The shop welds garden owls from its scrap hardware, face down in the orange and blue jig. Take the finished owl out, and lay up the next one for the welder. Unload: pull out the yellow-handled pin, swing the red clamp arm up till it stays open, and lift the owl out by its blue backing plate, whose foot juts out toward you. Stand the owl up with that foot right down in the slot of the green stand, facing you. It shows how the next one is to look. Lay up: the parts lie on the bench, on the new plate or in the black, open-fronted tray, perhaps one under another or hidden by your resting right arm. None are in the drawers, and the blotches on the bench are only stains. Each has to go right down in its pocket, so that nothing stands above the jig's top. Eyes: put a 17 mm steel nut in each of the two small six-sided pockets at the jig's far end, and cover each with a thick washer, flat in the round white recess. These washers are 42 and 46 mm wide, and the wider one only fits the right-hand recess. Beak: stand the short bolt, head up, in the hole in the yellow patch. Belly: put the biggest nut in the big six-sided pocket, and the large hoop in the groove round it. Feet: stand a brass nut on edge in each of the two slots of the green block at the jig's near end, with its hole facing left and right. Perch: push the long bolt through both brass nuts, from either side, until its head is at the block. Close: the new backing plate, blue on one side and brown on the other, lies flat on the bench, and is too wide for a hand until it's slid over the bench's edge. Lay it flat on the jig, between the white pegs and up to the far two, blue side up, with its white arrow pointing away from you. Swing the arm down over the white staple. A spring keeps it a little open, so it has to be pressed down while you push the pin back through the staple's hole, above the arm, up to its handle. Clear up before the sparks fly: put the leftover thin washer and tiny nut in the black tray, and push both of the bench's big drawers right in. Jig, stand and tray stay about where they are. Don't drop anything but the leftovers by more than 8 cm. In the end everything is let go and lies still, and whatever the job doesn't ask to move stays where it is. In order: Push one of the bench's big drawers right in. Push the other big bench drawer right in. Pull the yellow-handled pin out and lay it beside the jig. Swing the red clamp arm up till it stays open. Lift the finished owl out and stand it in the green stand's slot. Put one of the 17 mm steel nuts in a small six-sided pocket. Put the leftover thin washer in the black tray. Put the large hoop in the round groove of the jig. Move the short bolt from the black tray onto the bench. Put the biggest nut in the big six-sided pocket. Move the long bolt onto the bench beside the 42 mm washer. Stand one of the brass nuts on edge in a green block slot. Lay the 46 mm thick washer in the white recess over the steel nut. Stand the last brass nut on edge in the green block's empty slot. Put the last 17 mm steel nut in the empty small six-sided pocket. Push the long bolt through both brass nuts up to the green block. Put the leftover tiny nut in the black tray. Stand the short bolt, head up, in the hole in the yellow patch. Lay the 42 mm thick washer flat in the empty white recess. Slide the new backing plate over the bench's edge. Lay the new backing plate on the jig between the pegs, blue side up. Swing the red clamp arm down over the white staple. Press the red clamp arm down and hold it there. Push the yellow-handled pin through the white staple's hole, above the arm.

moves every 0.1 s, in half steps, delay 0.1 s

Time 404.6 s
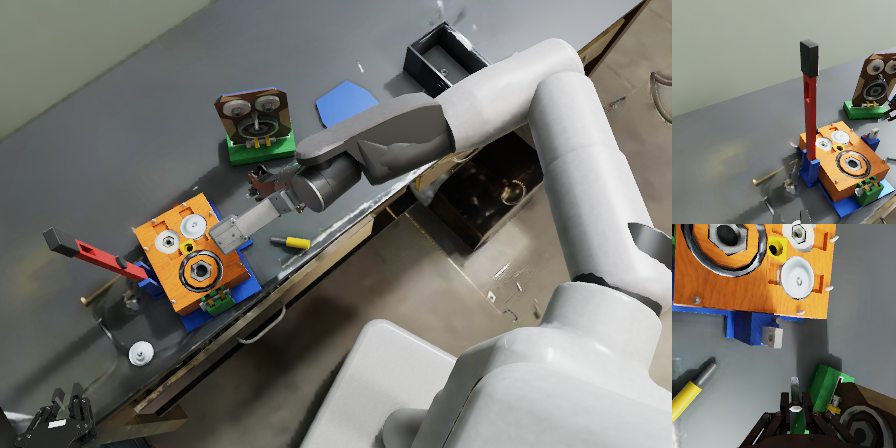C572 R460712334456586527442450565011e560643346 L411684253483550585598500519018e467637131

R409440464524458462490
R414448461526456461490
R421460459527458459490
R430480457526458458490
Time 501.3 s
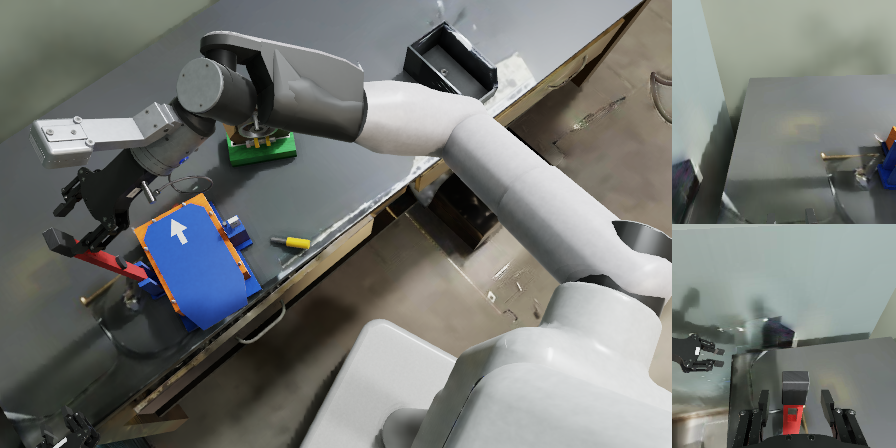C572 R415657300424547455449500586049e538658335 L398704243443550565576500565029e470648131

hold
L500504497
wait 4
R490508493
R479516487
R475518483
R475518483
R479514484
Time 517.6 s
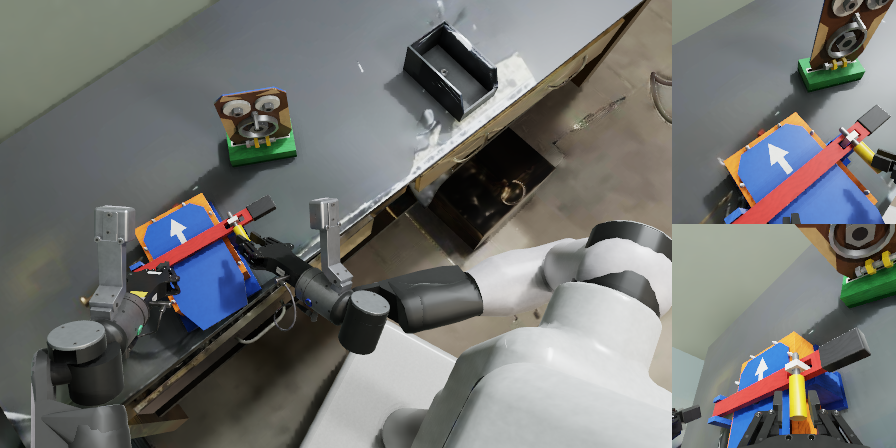C572 R462714314426535558562570537024e588698296 L430706298503579561600501494000e448650181

R543444435 L485476456e501494458
R539448434e532504438 L489484469e502498470
R527462448e529504432 L497494486
R523482464493500499500 L499502493
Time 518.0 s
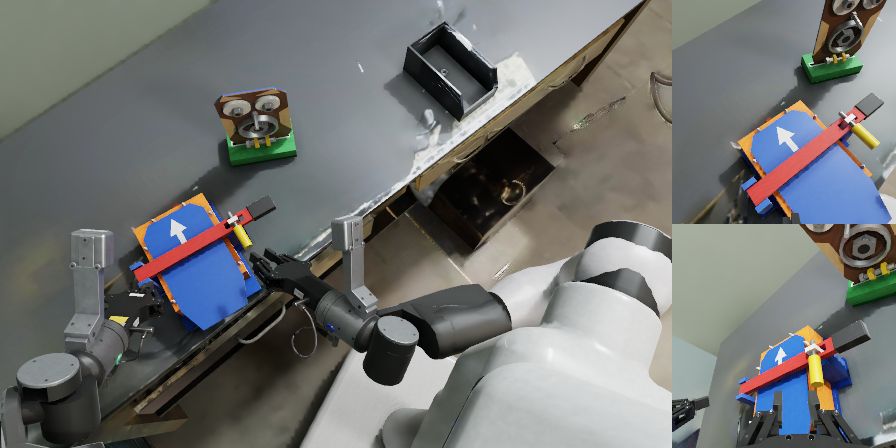C572 R470703303426534557561570537024e593698290 L427702291503579561600501494000e448648174

R514492483
R506496492e506500483
Re503500486
hold
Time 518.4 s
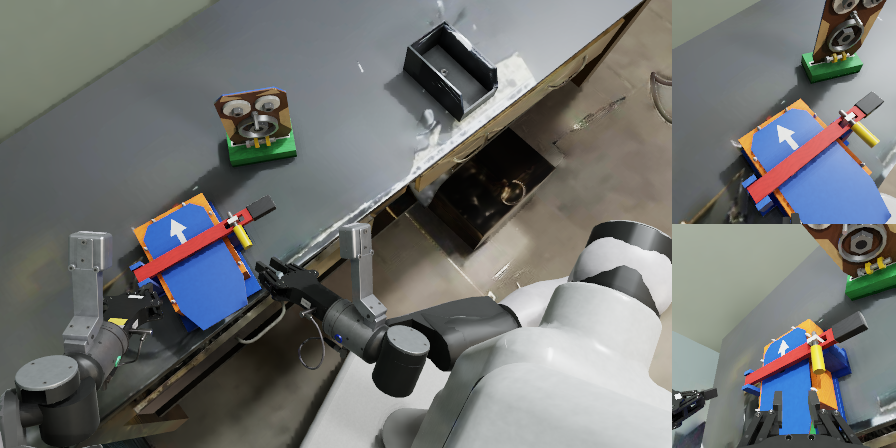C572 R471702301426536557562570536024e595698285 L428702291503579561600501494000e448648173

hold
hold
hold
hold
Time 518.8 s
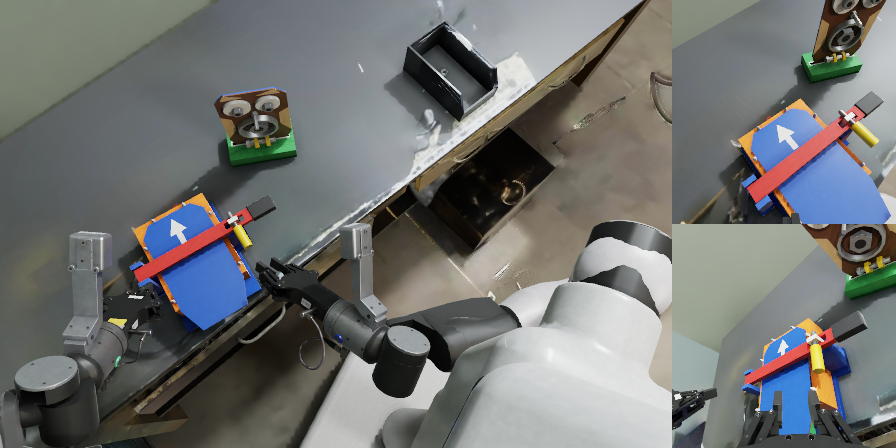C572 R471702300426536557562570536024e595698285 L428702291503579561600501494000e448648173

hold
hold
hold
hold
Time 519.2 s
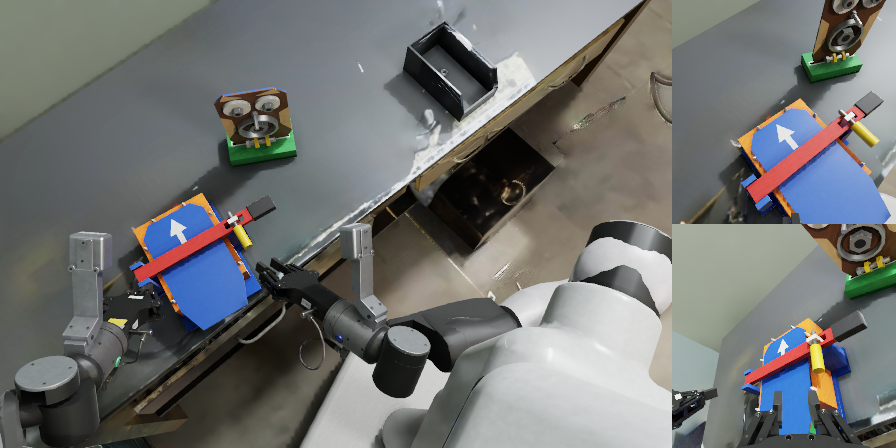C572 R471702300426536557562570536024e595698284 L428703291503579561600501494000e448648173

hold
hold
hold
hold
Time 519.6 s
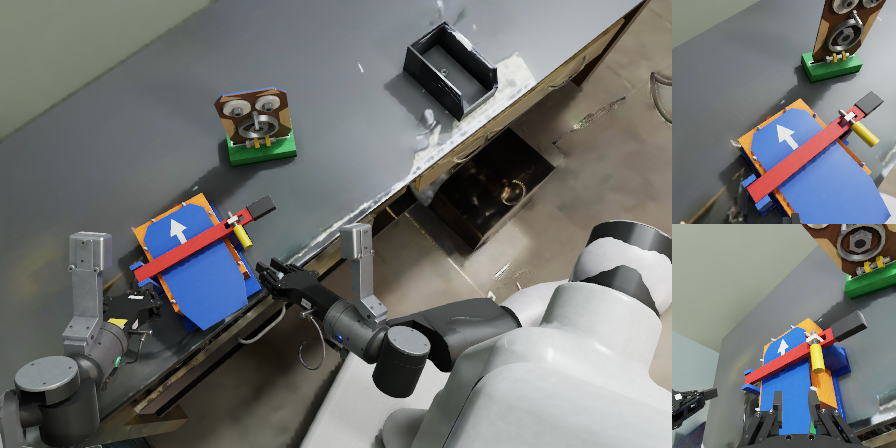C572 R471702300426536557562570536024e595698284 L428703291503579561600501494000e448648173

done
